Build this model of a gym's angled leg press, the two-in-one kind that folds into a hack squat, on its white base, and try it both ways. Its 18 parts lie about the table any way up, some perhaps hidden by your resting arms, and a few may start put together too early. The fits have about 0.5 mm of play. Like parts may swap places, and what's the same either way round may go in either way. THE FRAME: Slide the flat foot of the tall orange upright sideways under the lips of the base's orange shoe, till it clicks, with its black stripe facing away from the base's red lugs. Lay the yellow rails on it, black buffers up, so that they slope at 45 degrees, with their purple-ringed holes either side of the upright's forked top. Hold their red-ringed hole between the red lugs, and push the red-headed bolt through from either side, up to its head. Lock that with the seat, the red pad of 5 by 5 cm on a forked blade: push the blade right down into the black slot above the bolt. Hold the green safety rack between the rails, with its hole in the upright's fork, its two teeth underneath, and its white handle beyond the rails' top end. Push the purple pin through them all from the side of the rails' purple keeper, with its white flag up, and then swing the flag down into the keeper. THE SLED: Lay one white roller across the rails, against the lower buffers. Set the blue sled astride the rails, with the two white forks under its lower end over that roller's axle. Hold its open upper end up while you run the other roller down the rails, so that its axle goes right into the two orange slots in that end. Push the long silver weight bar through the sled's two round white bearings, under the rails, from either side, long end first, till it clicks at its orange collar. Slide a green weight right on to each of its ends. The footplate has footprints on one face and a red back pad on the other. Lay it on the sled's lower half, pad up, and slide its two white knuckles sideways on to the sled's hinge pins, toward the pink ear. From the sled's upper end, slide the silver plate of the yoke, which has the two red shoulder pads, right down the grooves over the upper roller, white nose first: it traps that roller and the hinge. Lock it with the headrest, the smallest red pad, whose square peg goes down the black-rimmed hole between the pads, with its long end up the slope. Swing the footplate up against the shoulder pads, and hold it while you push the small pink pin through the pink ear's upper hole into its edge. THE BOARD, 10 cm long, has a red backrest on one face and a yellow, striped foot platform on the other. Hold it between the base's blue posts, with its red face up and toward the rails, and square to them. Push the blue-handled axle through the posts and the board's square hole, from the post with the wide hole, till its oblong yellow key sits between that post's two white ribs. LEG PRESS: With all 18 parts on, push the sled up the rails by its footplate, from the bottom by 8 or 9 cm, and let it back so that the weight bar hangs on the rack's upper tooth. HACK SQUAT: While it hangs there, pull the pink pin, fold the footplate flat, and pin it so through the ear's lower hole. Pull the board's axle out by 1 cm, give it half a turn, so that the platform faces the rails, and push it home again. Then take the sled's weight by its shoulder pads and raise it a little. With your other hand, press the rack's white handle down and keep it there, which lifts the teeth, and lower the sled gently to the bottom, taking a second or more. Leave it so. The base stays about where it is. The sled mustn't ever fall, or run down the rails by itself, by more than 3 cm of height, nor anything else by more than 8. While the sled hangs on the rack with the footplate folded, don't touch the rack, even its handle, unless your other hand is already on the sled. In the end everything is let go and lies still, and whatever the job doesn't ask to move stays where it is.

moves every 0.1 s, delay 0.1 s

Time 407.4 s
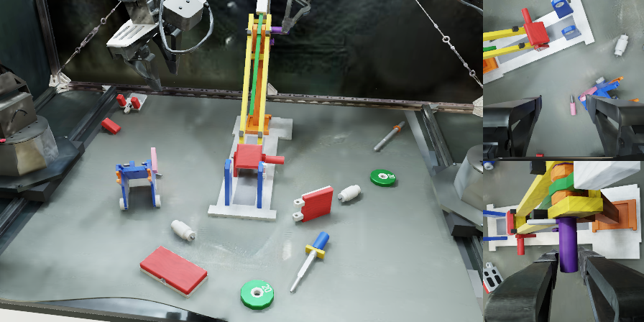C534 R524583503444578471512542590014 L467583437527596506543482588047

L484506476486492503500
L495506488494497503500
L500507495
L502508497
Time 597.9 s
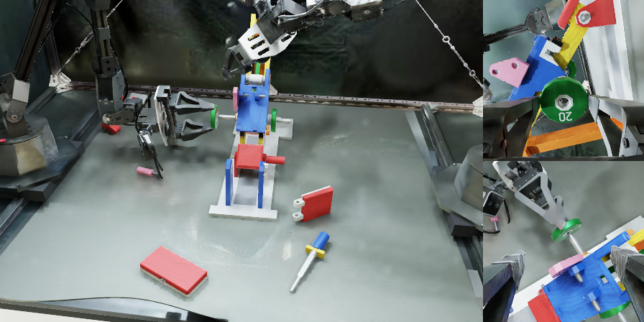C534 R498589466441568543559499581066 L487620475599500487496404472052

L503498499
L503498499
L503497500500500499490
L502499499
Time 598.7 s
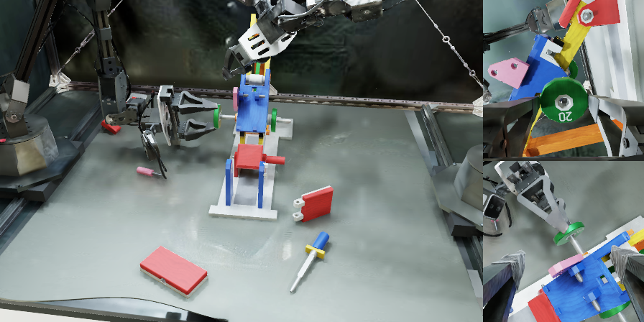C534 R498589466441568543559499581066 L489620475599499487496404473052

L508500499
L506499499
L506499499
L508500499
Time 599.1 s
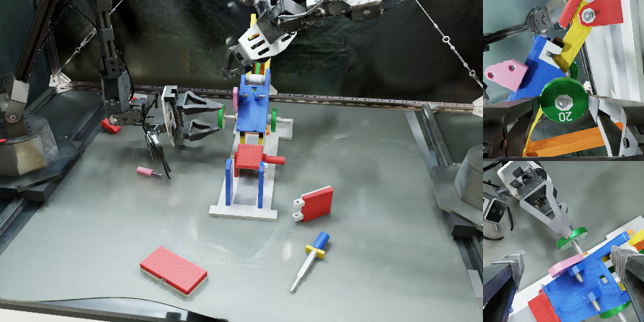C534 R498589466441568543559499581066 L492620474599500487496404473052

L506499499
L506500499
L507500499
L506500499
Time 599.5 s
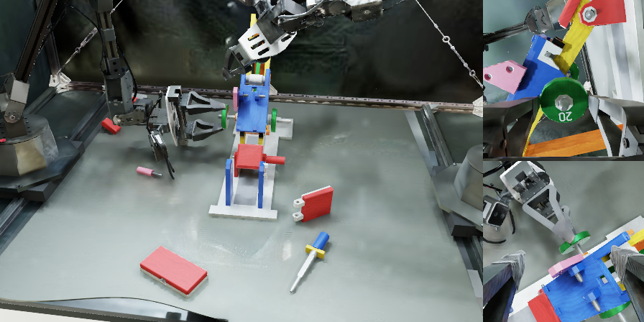C534 R498589466441568543559499581066 L494620474599499487496404473052

L506500499
L508500499
L506500499
L505500498
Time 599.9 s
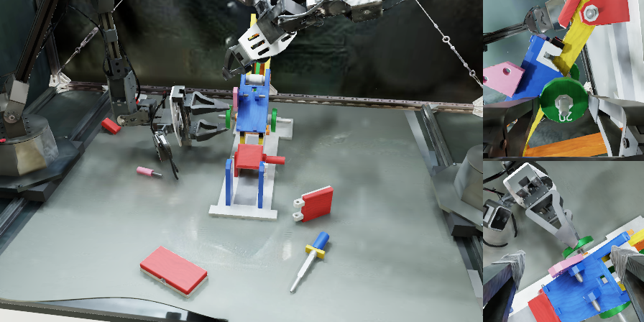C534 R498589466441568543559499581066 L496620474599499487496404473052

L506500499
L506500499
L506500499
L506500499
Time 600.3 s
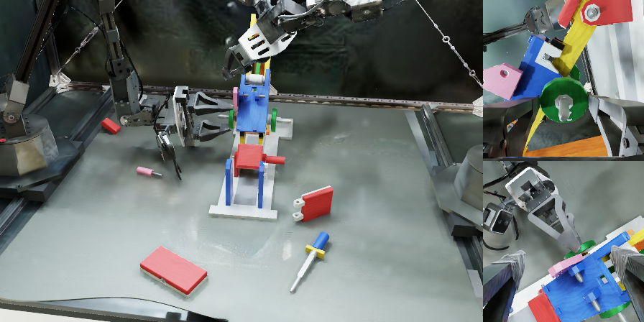C534 R498589466441568543559499581066 L497620473599500487496404473052

L507499498
L505500499
L500500500
hold
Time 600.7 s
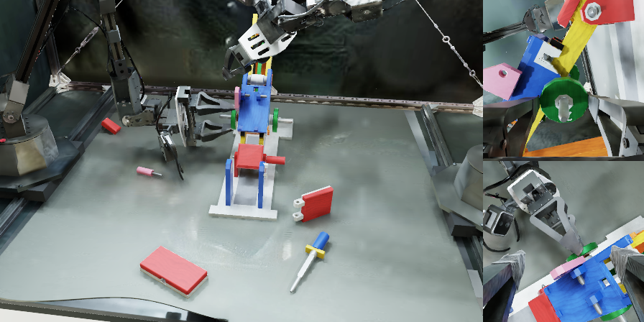C534 R498589466441568543559499581066 L498620474599500487496404473052

hold
hold
L500500500500500500516
L500500500500500500516
L500500500500500500513
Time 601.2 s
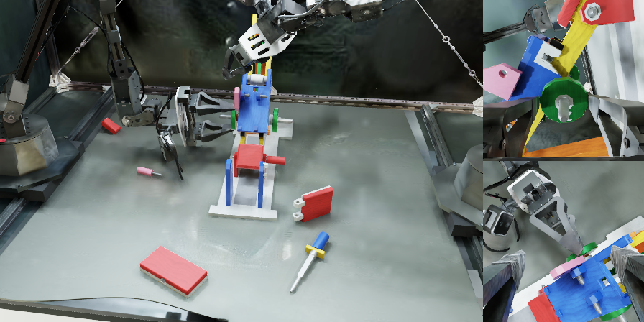C534 R498589466441568543559499581066 L498620473599500487496404473058

hold
hold
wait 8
L495500501
L489500502
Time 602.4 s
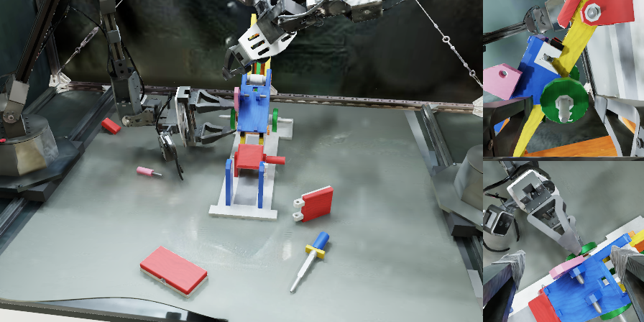C534 R498589466441568543559499581066 L498620473599500487496404473066

L484500503
L481500505
L484500504
L486499503
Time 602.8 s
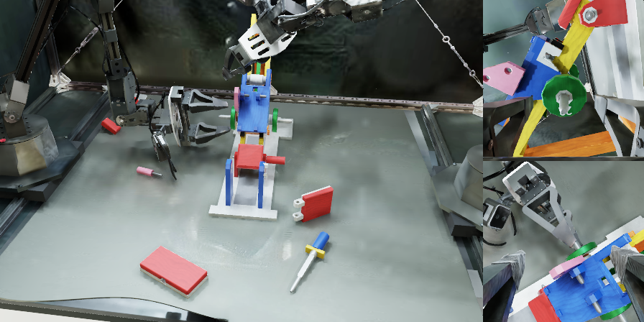C534 R498589466441568543559499581066 L494620474599499486496404473066

L487499502
L488499502
L488499502
L489499502
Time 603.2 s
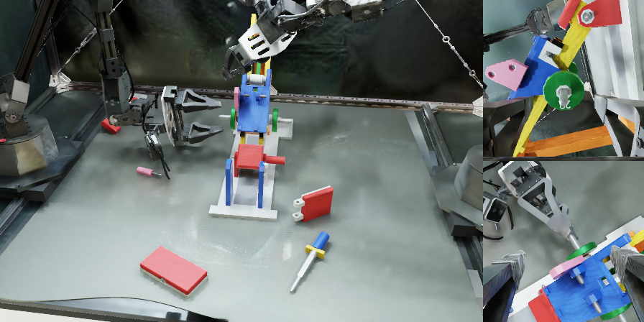C534 R498589466441568543559499581066 L491620474599499486496404473066

L488499502
L491499502
L494499502
L496499501
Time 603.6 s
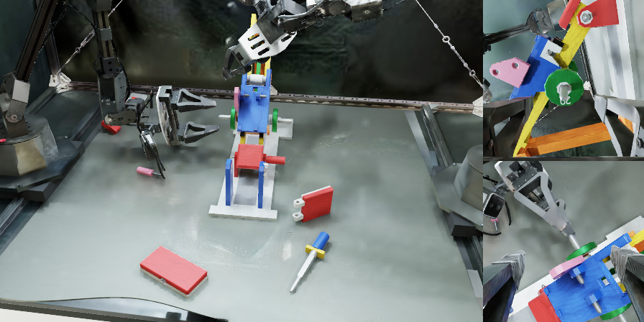C534 R498589466441568543559499581066 L488620475599499486495404473066

L496499501
L496499502
L496499502
L497499501
L497499501
L497499501
L497499501
L497499501
L497499501
L497499501
L497499501
L497499501
L498499501
L499499501
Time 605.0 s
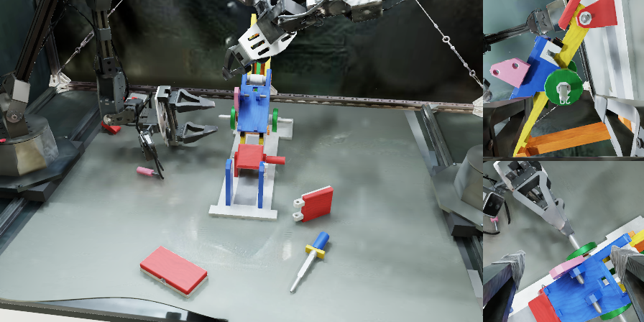C534 R498589466441568543559499581066 L488620475599500486496404473066

hold
hold
hold
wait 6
R511500490500495495466
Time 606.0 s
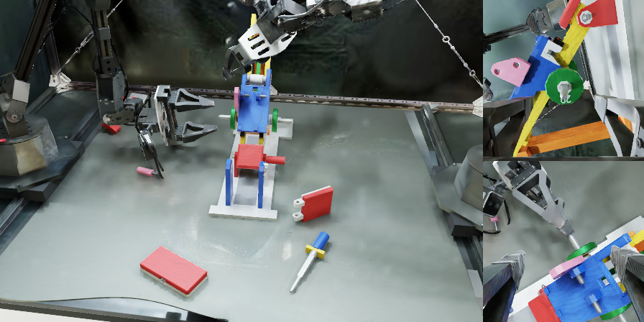C534 R498589466441568543559499581066 L488620475599499487496404473066

R522499478499490491466
R535514464498481485479
R542529455497474482500
R545540452496470482500
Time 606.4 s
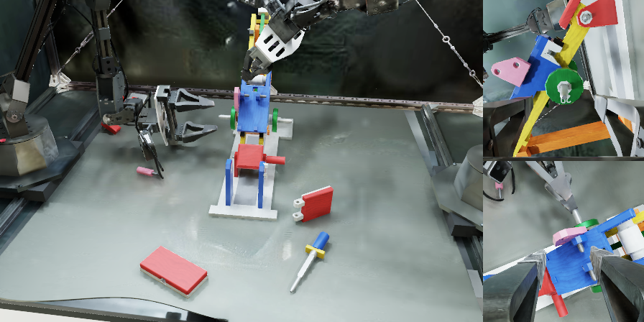C534 R506590459444575534543492590033 L488620475599500487496404473066

R546543451495468484500
R547544450494467487500
R547543449493467490500
R547543450492468494500
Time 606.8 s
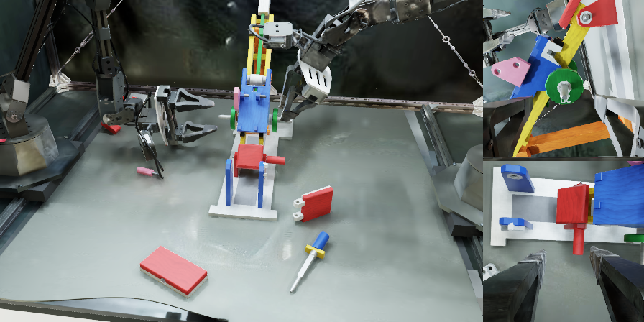C534 R521603442450586508499491600033 L488620475599500487496404473066

R546544451492469497500
R539545461493476499500
R532546470494483500500
R521541484496492499500
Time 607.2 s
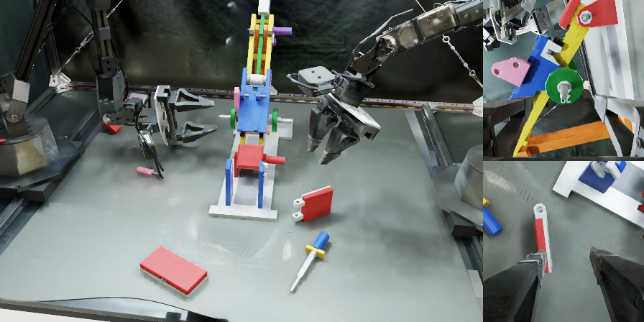C534 R535617425453587483460496592033 L488620475599500487496404473066

R512536493497498498500
R507525498497501497500
R506516499498502497500
R506510501498502497500
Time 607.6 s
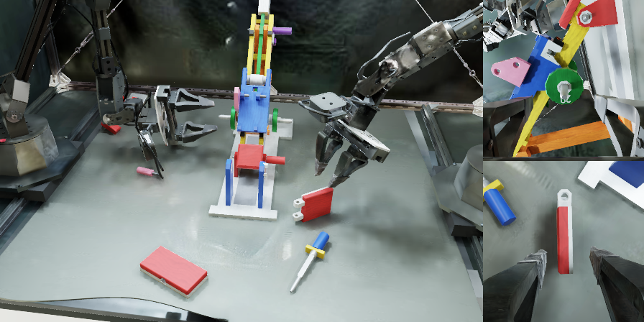C534 R538625422453585478454497589033 L488620475599500487496404473066

R506509500498502497500
R506509500499501497500
R506509500499501497500
R506508500499501497500
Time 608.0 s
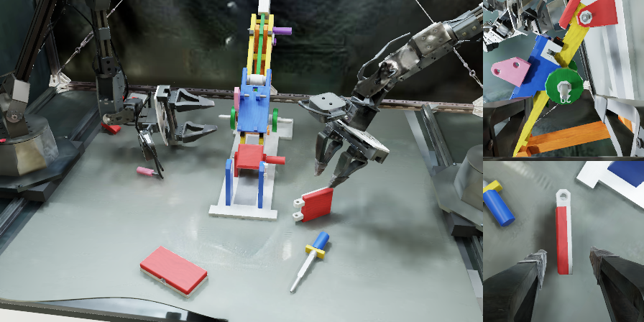C534 R538625422452585479455497589033 L488620475599500487496404473066

R506508500499501497500
R506508500499501497500
R506508500499501497500
R506508499498501497500
R506508499498501497500
R506508500498501497500
R506508500499501497500
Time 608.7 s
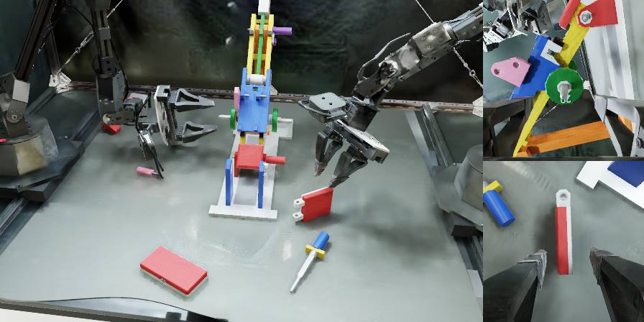C534 R538625422452585478455498589033 L488620475599500487496404473066

R506509500499501497500
R506508500499501497500
R506508499499501497500
R506508499499501497500
R506508499498501497500
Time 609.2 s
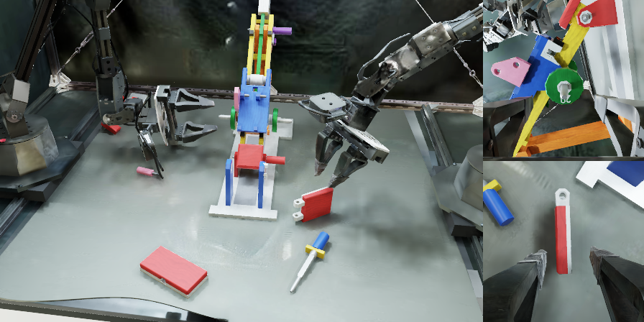C534 R538625423452585479455497589033 L488620475599500487496404473066

R506508499498501497500
R506508499499501497500
R506509500499501497500
R506508499499501497500
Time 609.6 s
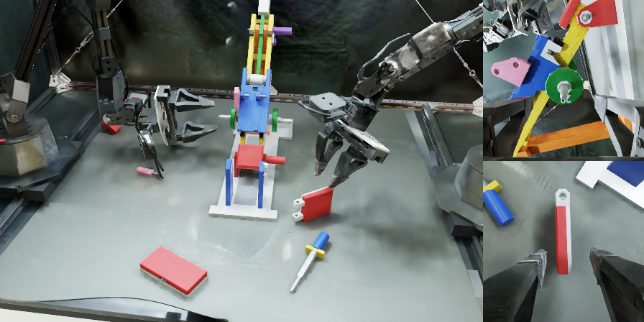C534 R538625423452585479455497589033 L488620475599500487496404473066

R506508499499501497500
R506508499499501497500
R507510499498501497500
R506512499498501497500
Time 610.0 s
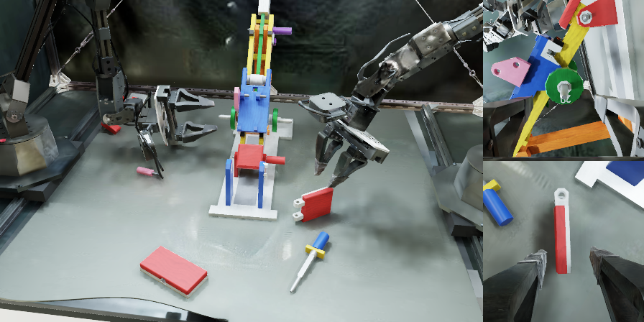C534 R538626423452585479455497590033 L488620475599500487496404473066

R506514499499501497500
R506514500499501497500
R506514499499500497500
R506513499499500497500
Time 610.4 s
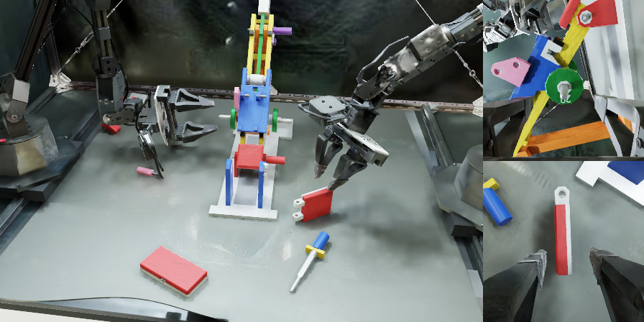C534 R538627423452585479455497589033 L488620475599500487496404473066

R506514499498501497500
R507513499498501497500
R507514499499501496500
R507514500499501496500
